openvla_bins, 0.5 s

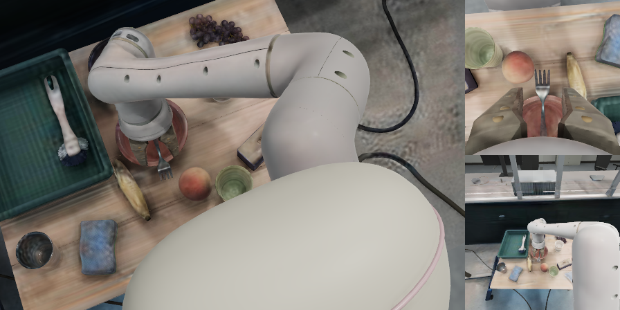R -149 -1 1171, 9 56 82, -95 29 -9, 49. Camera 1277, 0 -29 -96

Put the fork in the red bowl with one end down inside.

127 122 108 140 124 128 116
